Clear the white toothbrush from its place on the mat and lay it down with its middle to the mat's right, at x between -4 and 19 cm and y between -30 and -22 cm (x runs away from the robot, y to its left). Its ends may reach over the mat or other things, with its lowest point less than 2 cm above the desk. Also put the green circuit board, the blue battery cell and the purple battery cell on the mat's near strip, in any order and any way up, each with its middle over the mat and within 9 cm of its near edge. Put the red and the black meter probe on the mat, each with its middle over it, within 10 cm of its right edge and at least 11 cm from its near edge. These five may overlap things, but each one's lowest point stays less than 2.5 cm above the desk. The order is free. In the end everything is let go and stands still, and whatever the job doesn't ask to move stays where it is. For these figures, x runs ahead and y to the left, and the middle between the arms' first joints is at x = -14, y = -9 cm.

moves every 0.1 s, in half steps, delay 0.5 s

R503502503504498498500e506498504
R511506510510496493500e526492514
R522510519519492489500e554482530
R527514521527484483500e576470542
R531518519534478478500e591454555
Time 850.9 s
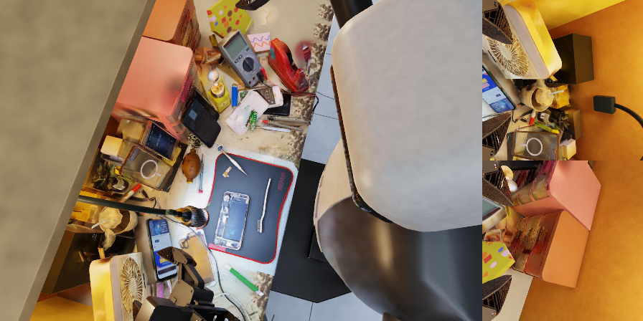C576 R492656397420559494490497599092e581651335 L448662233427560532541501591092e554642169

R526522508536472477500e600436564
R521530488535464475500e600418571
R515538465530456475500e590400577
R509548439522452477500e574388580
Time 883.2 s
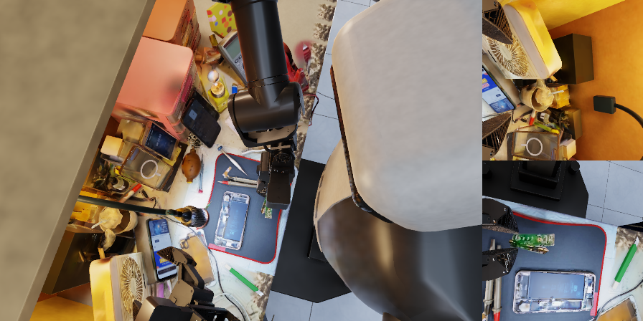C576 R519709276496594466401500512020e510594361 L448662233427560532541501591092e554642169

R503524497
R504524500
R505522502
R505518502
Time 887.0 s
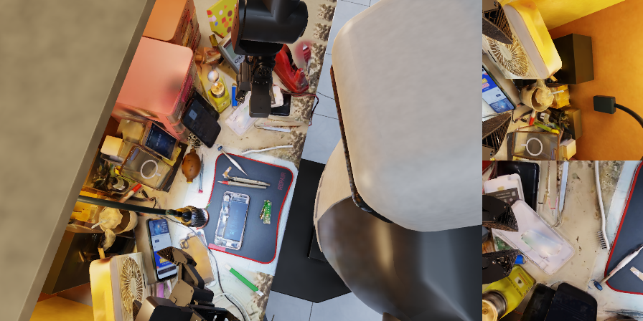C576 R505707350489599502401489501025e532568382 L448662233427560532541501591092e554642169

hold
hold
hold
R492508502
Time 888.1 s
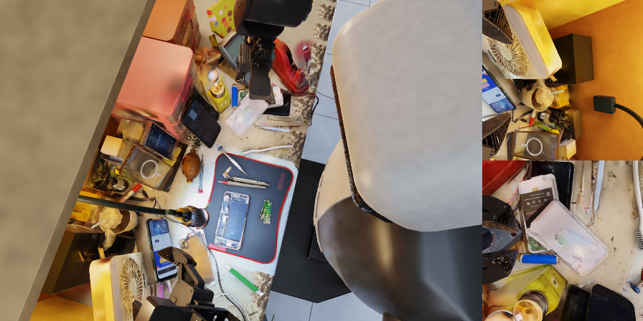C576 R505706361489599507401489500025e538565385 L448662233427560532541501591092e554642169

R477520504
R482522504
R487526501
R493528499
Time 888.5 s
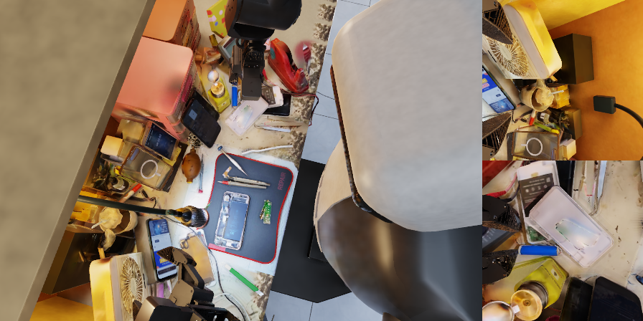C576 R500709362489599507401489500025e535568384 L448662233427560532541501591092e554642169

R495528498
R495528498
R496522500
R496516500
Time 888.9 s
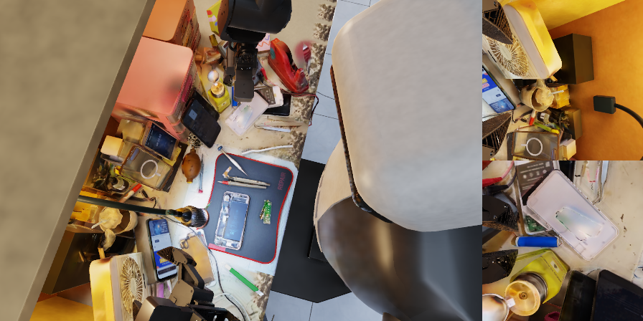C576 R496713363489599507401489500025e532571382 L448662233427560532541501591092e554642169

R496508500500500500483
R496504500500500500483
R497500499500500500488
R497500499500500500491
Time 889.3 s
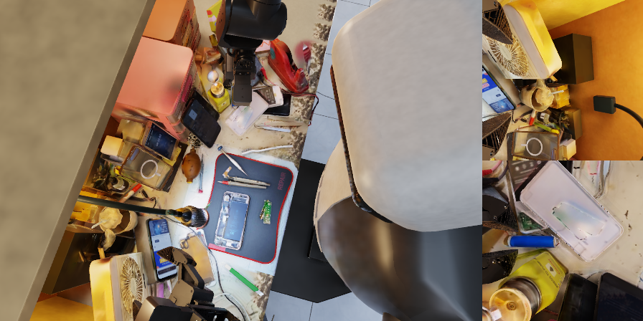C576 R496718363490599507401490500025e529576381 L448662233427560532541501591092e554642169

R497500499500500500491
R499500498500500500491
R497490499
R498478501
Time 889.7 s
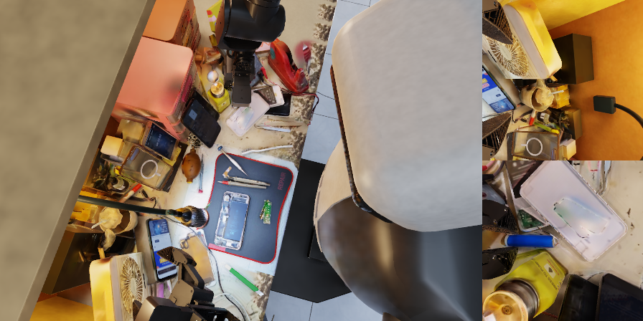C576 R495720363490599507401490500017e529577381 L448662233427560532541501591092e554642169

R499472503
R502472504
R505474502
R509476500
R515478500
R519480498
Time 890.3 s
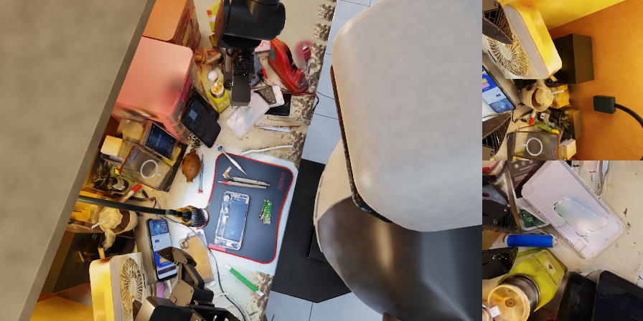C576 R495717363490599507401490500017e530574381 L448662233427560532541501591092e554642169

R521484497
R520484495
R521484497
R521484497
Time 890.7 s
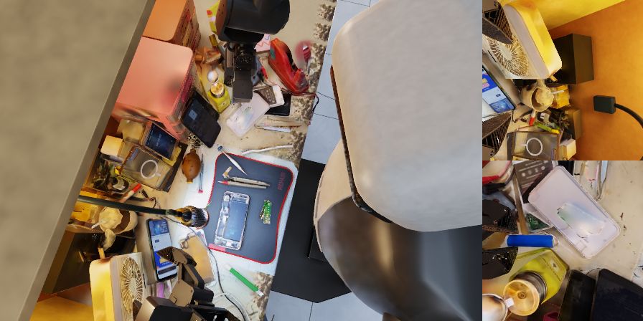C576 R496712363490599507401490500017e532571382 L448662233427560532541501591092e554642169

R521484497
R520484495
R520484495
R520484495
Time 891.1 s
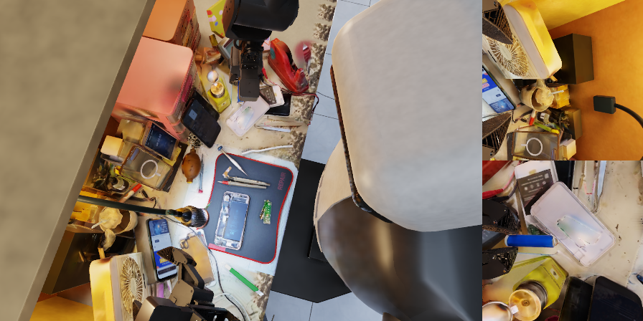C576 R501709362490599507400490500017e534568383 L448662233427560532541501591092e554642169

R513490499
R503496501
hold
hold
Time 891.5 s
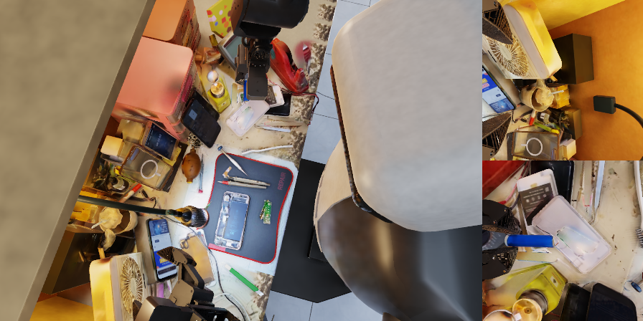C576 R505706361490599507400490500017e537566385 L448662233427560532541501591092e554642169

hold
R497502488e491502495
R494508454499498498490e461510483
R497516398495492494490e426524463
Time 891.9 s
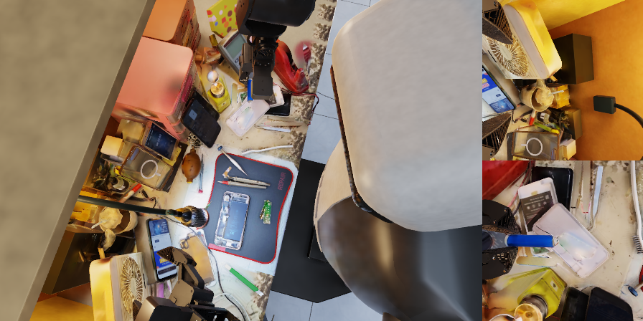C576 R507704361490599507400490500017e538564385 L448662233427560532541501591092e554642169

R508524345489486490490e404542443
R535528302483484486490e396560427
R565522281481482482490e403576417
R586510285480482481490e420580416
R586498318481486482490e445570428
R560494382485490487490e469546452
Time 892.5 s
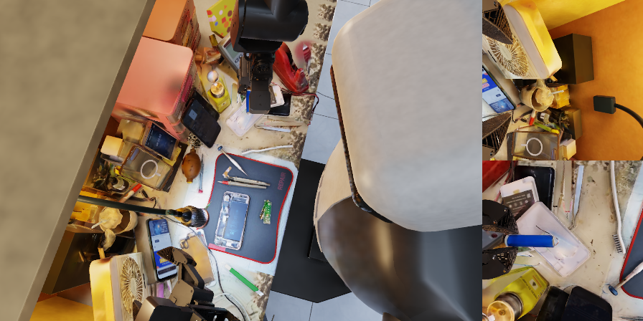C576 R507706348493600505400493499017e529568379 L448662233427560532541501591092e554642169

R528496450493496494490e489518481
R508500488
hold
hold
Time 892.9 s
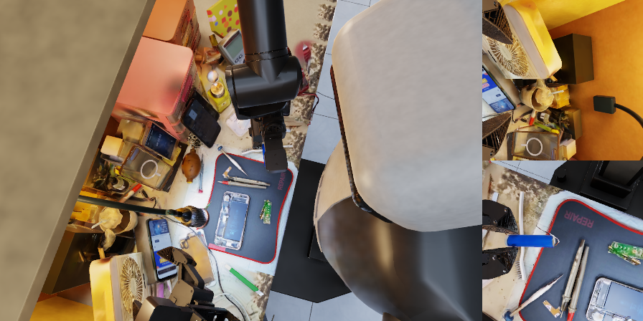C576 R519710308505600494401504488017e512581365 L448662233427560532541501591092e554642169

hold
hold
hold
hold
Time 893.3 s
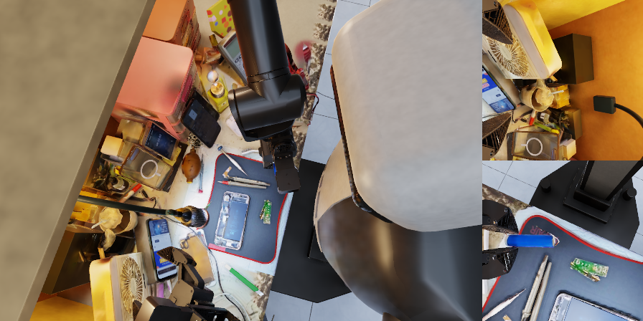C576 R525709297509599489401507485017e508586359 L448662233427560532541501591092e554642169

hold
R502508495505498502490 L503506497495504498460
R504518489512498501490 L506514493489510494460
R507522481512498501490 L505518487485514491460e452480458
R503524483512500503490 L504520485482514490460e445470446
R503526488507500501490 L503524479479516492467
R502528490e509542496 L506524484481518491478
R502526499e515538509 L508524488480516489489
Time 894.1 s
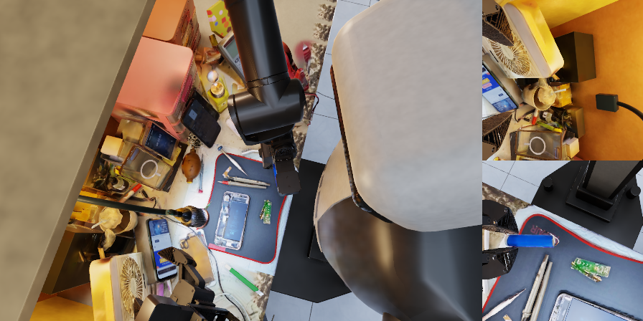C576 R525710297508599493401507485017e507588357 L449663233429563532543503590081e552642168

R508522498 L505522487481516491500e439458458
R504512498499500498514 L504522489482516490500e439440444
R503504501501500497512 L511530480478518490500
R503502503502500499509e509514509 L509528485480518489500
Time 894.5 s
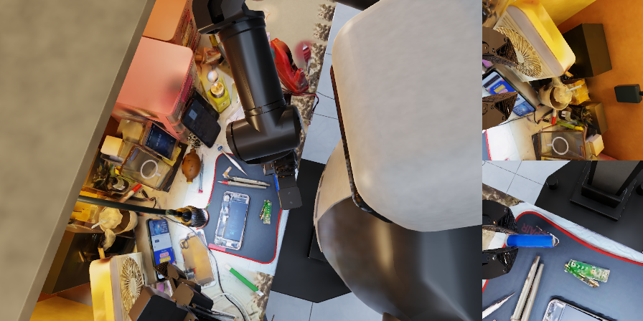C576 R525715295506600499401506485017e504595349 L451668230437571532554510584032e542637160

Re512516512 L509524487480516489500e440450475
R505500498 L505524487480516489500e437440472
L507528481480518489500
R502488504 L508526483480518489500
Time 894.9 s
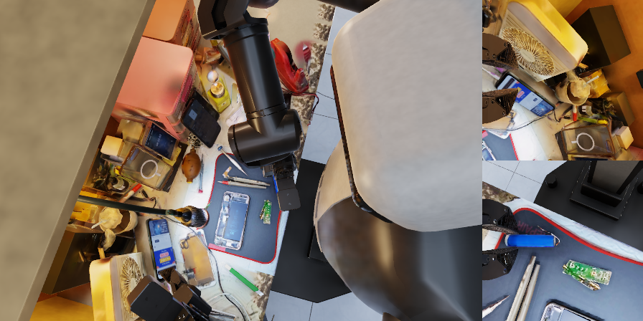C576 R525719294507600499401507485022e506599350 L453673227446579528564517575025e530629153

R503476501 L507524486480518489500e443468504
R496470500496502502500e510496522 L501526488480518489500e440466508
R491472500e512494527 L501528484477518488500
R495472502494504501540 L503526488479518488500
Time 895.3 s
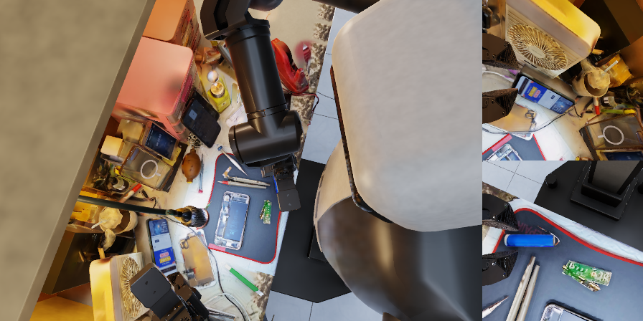C576 R526719294507600500401507485027e507601351 L455678225456587523574521564025e518621149

R494470501490506502540 L498524490482518489500e442456513
R490470507488506503537 L498524486482516495500
R491472504488506503520 L495524485484512499500
R493472508490506502510 L499526489487510495500
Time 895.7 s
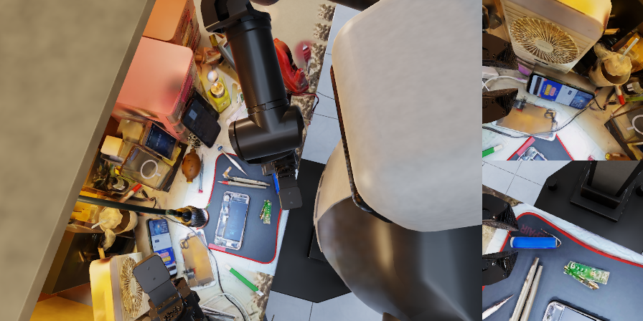C576 R526715295507600499401507485027e507599353 L456683222466593515583523550025e508615150

R494472507490506502500 L494526487488510497500
R493472508490508502500 L494526487488510499500
R493472508490508502500 L495526489488510497500
R493474508488506503500 L493526490488510497500e472484520
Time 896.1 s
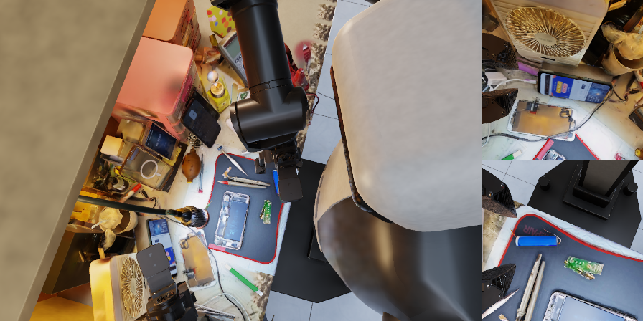C576 R525709295506599491401505489068e511595361 L456688219472596506590524537025e498610154

R493474510490506502500 L489522490488510499500
R496484511496504502500 L494514492491506500500
R494486505495504502500 L496514495493504499500
R495482504492504502500 L493516494493506499500e478484514
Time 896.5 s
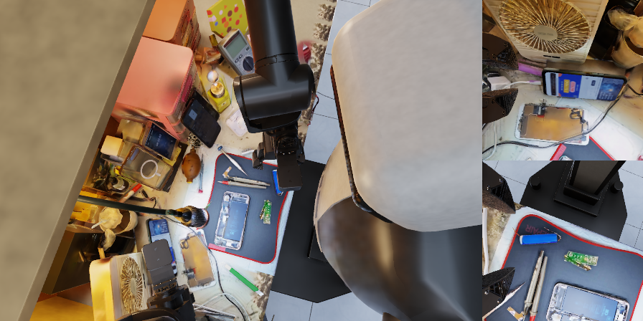C576 R524703295504598483400503493075e516590369 L455693217474597499593525529025e493608156

R497484508495504502500 L493514494493506499500e478480514
R496486506495504502500 L491514491491506500500
R495486504495504502500 L492514493493504499500
R494486507496504502500 L496512495494504496500
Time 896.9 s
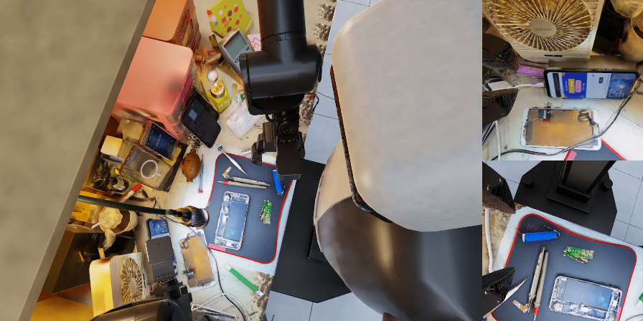C576 R523698296502597476400502496075e522585375 L453697215475597494594526522025e489606159

R496488506496502502500 L493510494495504498500e480480514
R495494504 L494510496494504501500e480476514
R500498504 L491508491494504501500
L496510495496504500500
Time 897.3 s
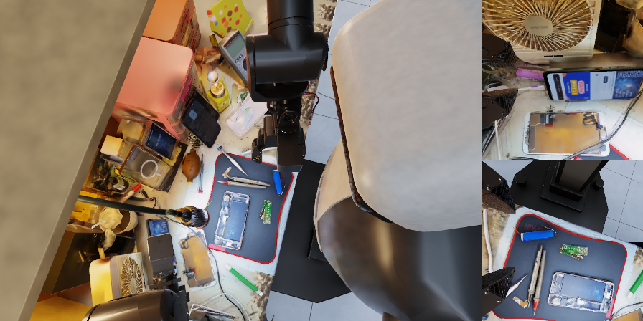C576 R523695296501596471400501499075e527583379 L451700214475596490595527517025e486604162

L496508495496504500500
R497502503 L497508497e482482515
R497502503 L496506495496502500500e481476515
L491506491494502501500
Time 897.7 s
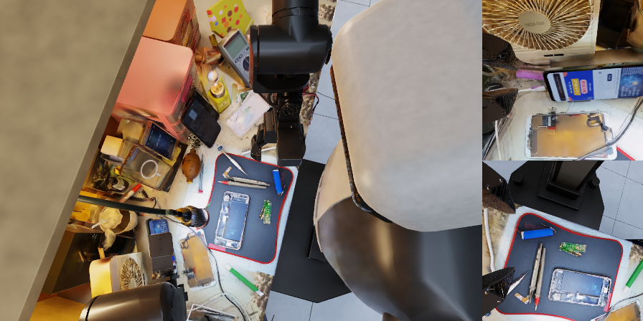C576 R522693297500595469400500500075e530581382 L450702213476596487596526513025e483601164

L494508496495504498500
L495508498
L496508495496504500500
L496508495e483480516
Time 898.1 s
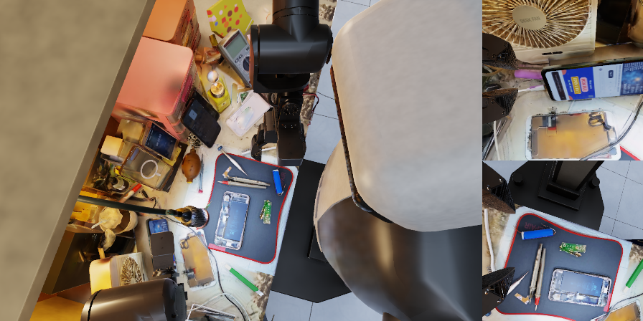C576 R522693297500595469400500500075e531581382 L450704213476596486596526511025e481600166

L497508497496502500500e482476519
L492502493
hold
hold
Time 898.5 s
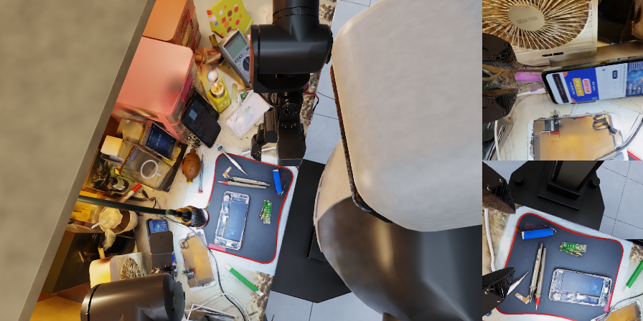C576 R522693297500595469400500500075e531582382 L448705212476596483596526507025e479598169

hold
hold
L492516493
L487532486
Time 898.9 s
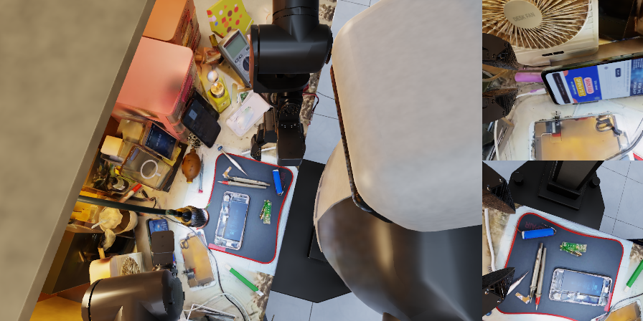C576 R522693297499595469400500500075e531582382 L448706211476595481596526506025e477596171

L488544479
L490550478499502498500
L493546484
L495538489
L497524497
L499514498
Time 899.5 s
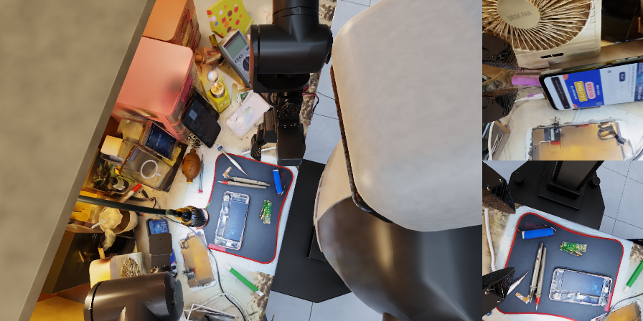C576 R522693297499595469400500500075e531582382 L445710210475595482596527506025e477596171

L500508500500500500483
L502504499500500500483
L502502499500500500488e495492504
L502502499500500500491e495492504
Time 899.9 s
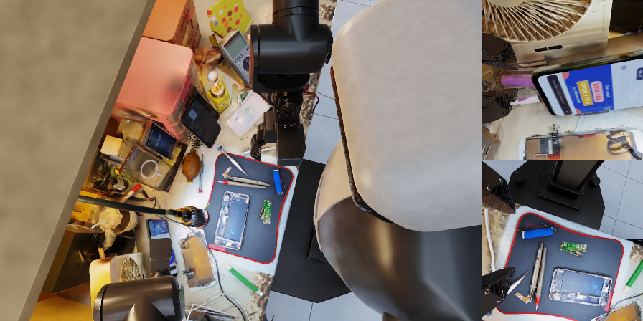C576 R522693297499595469400500500075e531582382 L443718208475595482596526505025e477599173

L501502497499500498491
L502502499499500498491
L508482498
L513464499
